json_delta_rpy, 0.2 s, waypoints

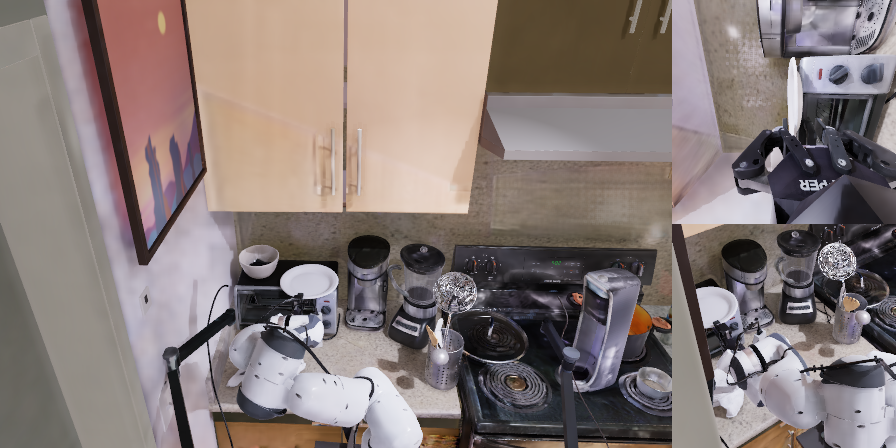R 551 300 223, 100 -3 -1, -1 1 -100, 46. Camera -934 46 1397, 87 7 -49, 8 -100 0

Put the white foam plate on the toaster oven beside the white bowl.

{"arm": {"position": {"x": -22.4, "y": -6.7, "z": 4.9}, "rotation": {"roll": -0.7, "pitch": -0.7, "yaw": -0.8}}}
